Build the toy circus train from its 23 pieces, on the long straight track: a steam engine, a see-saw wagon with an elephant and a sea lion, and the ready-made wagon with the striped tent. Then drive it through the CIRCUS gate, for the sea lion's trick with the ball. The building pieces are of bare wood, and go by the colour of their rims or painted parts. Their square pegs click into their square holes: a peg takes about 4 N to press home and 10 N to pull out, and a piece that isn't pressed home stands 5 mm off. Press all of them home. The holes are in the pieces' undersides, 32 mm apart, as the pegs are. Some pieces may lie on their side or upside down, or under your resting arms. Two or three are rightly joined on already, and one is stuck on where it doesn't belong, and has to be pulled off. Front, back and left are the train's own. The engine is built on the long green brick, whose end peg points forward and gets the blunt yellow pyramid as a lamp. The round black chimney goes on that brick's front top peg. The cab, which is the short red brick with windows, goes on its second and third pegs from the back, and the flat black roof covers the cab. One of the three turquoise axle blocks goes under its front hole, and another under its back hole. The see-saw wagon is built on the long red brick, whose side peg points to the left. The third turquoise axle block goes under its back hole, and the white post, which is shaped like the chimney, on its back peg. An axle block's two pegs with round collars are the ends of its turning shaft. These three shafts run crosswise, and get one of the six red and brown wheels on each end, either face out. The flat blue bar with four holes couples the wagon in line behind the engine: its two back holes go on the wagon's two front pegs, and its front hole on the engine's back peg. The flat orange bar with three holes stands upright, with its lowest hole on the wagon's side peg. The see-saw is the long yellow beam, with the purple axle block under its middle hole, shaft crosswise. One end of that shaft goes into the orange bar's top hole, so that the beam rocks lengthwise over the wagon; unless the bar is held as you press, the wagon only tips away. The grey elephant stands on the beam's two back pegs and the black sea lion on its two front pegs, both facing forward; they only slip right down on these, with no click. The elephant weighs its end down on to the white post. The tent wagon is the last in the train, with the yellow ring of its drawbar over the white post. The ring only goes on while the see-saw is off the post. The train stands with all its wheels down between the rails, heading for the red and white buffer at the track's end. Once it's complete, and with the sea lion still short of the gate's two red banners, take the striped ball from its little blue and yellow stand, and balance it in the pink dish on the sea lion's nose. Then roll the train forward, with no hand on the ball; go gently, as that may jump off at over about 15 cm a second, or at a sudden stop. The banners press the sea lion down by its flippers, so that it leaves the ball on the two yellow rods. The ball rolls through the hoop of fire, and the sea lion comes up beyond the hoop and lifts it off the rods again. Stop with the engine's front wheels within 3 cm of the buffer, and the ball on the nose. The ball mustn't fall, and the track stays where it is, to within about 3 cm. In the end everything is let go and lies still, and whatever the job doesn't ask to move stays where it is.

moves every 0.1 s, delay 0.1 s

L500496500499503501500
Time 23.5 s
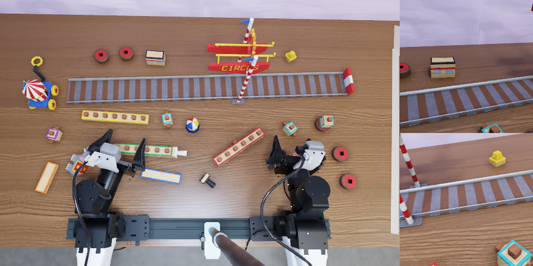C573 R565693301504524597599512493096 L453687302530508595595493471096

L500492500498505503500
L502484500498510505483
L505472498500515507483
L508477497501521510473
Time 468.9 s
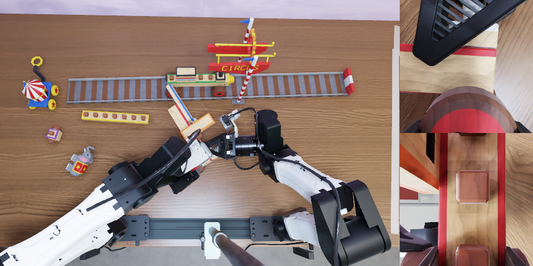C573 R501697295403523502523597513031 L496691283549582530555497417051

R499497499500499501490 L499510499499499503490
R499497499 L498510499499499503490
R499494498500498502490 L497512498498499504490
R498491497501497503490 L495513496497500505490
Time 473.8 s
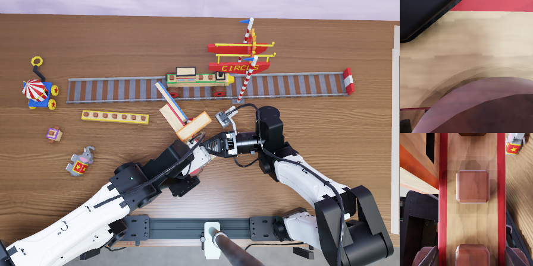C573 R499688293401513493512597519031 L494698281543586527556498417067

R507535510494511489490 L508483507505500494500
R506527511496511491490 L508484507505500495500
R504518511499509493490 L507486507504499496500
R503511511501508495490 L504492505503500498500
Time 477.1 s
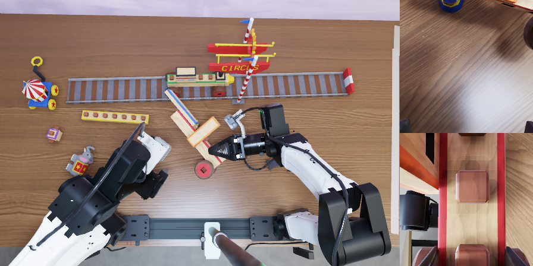C573 R508696293405530492525590535031 L471680281533585542582497442067

R525498456511476495490 L458515509495475502500
R525497455511476494490 L459514509495475502500
R525495457511476494490 L458515509496475501500
R525494459510476494490 L458514509496475501500
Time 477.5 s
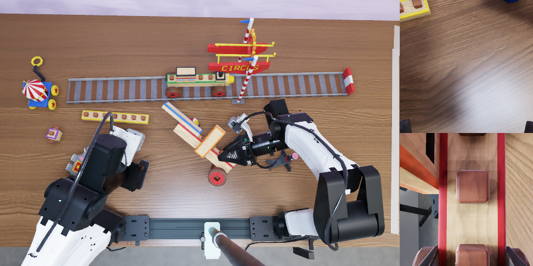C573 R515697288410537480520580557031 L457684285519587546594496467067

R525494461509476494490 L458514509496476501500
R525494462508476493490 L460513510497477501500
R525494463507477493490 L462513511497480501500
R526494464507477493490 L464512512498482501500
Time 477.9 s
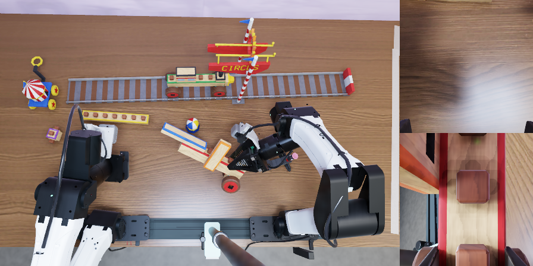C573 R521698283417548471511565575031 L443688288505589545600497496067

R526496468507477493490 L468510513499486501500
R525497471507477493490 L472508512500489501500
R519499480507477493490 L478506511501492501500
R513500487507478492490 L483505509501494501500
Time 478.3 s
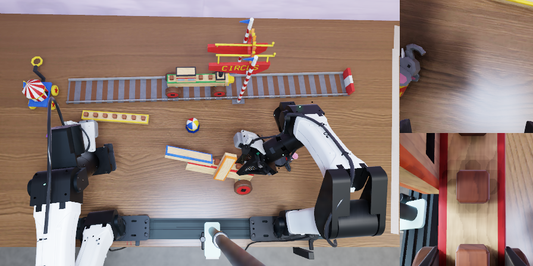C573 R527701280428559465498550587031 L432692290495591542599498515067

R506499493506478492490 L490503507501497500500
R501501496506478492490 L495502505
R498502499505478492490 L498501503
R497501500506479491490 L500501503
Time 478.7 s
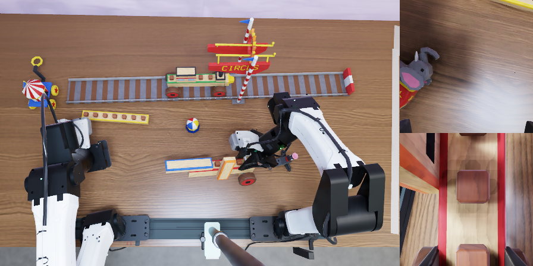C573 R528702284439571463482533593031 L429693292493591541598499519067

R497500502506480491490 L500501502
R497500502507480490490 L500501502
R498500502506481490490
R498501503507481489490
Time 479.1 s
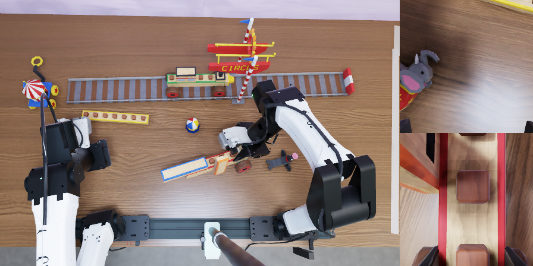C573 R523704291451580466465518592031 L428693293493590542598499519067

R498502504507481489490
R498503505508481489490
R499505506508481489490
R499507508508481488490
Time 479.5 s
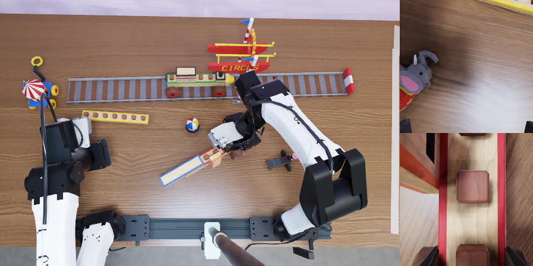C573 R519705298461588472449504586031 L429693293494590542598498518067

R502511505508482488490
R504514502507484489490
R508511495503489490490
R511512491500492491490
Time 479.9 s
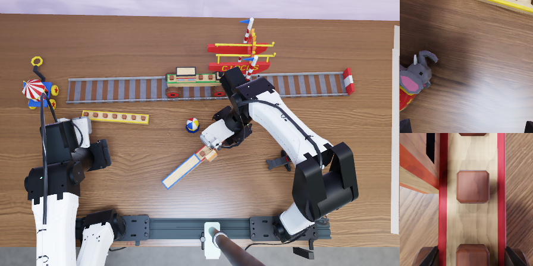C573 R515707304470593481435495576031 L429693293494590542598498518067

R513514487497494491490
R514516483496494491490
R514516481495495491490
R513514481494496491490
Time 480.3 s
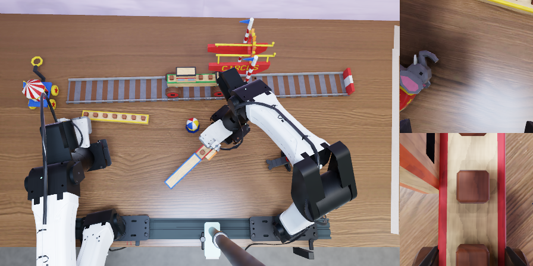C573 R515710306472595485431491572031 L429693293494590542598498518067

R512513482493498492490
R512514482492499492490
R513513481492499492490
R514510480492499492490
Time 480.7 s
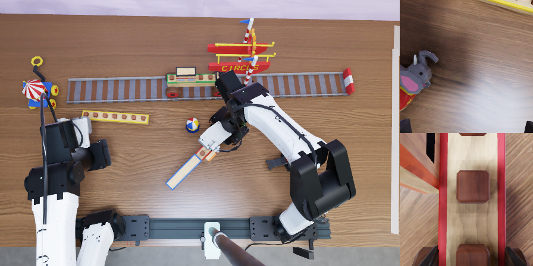C573 R515713306473595486430490571031 L429693293494590542598498518067

R513507480492499493490
R513505480492499493490
R513504479491499493490
R513504479491499493490
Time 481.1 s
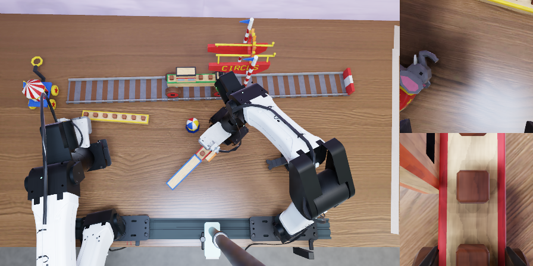C573 R515714306473596487430490570031 L429693293494590542598498518067

R513504479491499493490
R511503481492499494490
R509502485493500495490
R506500490495500497490
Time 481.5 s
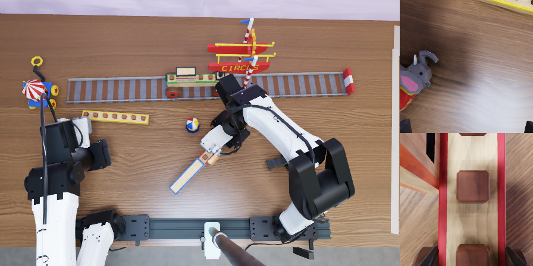C573 R517715303477596483429496570031 L429693293494590542598498518067

R504500494497500498490
R501499497
hold
hold
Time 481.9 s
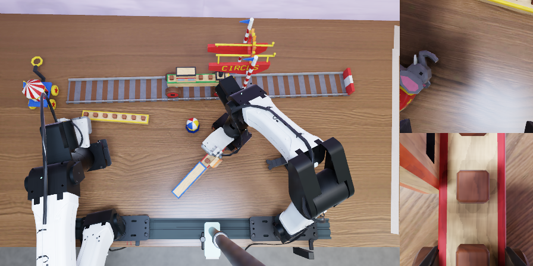C573 R518715301480596479429501570031 L429693293494590542598498518067

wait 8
R499503502
R499506502
R499507502
R500509502
R500510501
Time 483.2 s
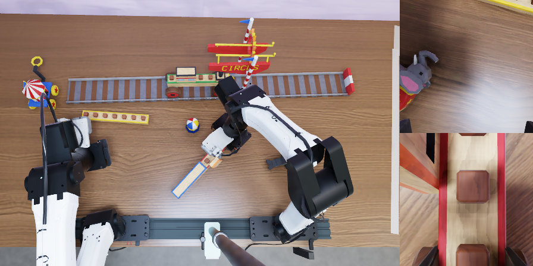C573 R518716301480596479429500570031 L429693293494590542598498518067

R500510500
R500510500
R500507500501500500514
R500506500501500501508
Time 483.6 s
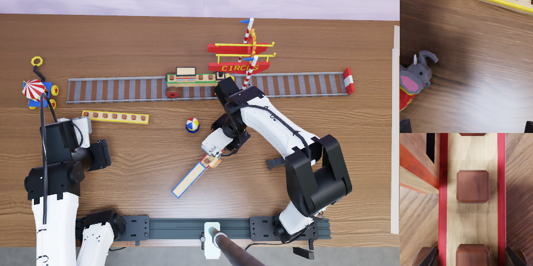C573 R518718301480596479429500570031 L429693293494590542598498518067

R501504500500500500507
R501504500
R501504500
R501504500
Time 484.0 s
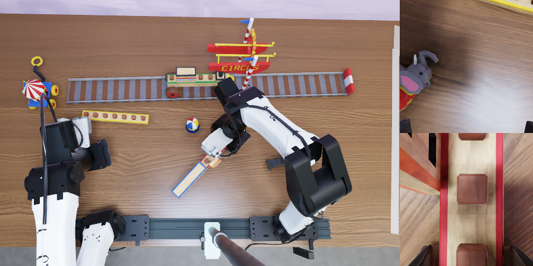C573 R518718301480596479428500570039 L429693293494590542598498518067

R501504500
R501503499
R501503499
R501502500
hold
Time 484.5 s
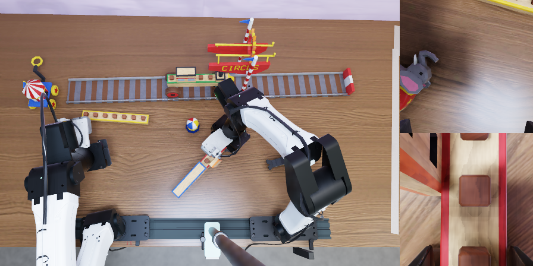C573 R518719301480596479428500570039 L429693293494590542598498518067

hold
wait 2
R498490498 L492501501503501500500
R496480496 L483502503505502500500
R495466494 L473505506509505501500
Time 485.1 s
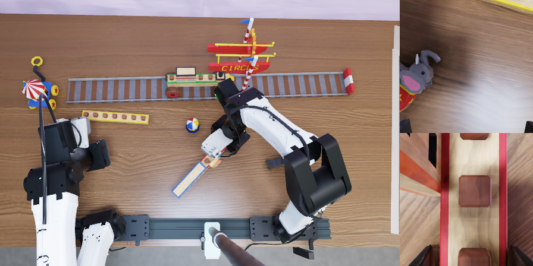C573 R518719301480596479428501570039 L427694292493591542598498520067

R492453493 L470504511514509501500
R493453493 L477501514514511501500
R494453491502506501500 L477502517518514502495
R496455489500510501500 L475505520520516503495
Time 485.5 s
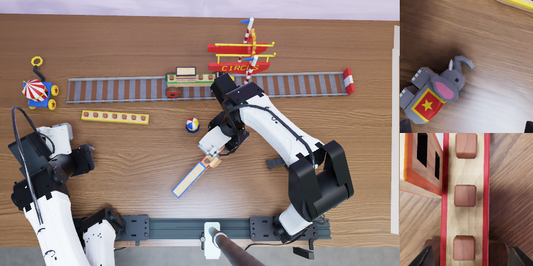C573 R516710300480596479428500569039 L416697292493587548598496521067

R496461489500511501500 L476508518519514502500
R498463492500515502500 L475508520521516503500
R500466492500519502500 L473506523525517504500
R501472494501518502500 L476503520523515505500
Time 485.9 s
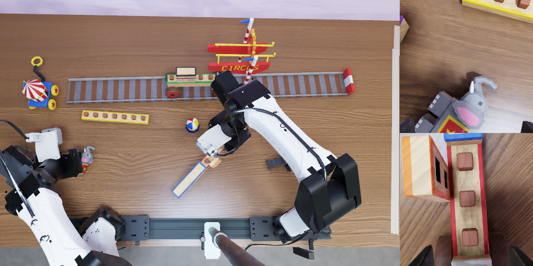C573 R515701298478596481435500576039 L407704293498581559599492514063

R506475495502520503500 L475504519524516506500
R512479496502522503500 L473503519526516507500
R512484496501519503500 L477502516523514505500
R514488499502521503500 L476504513524514506500
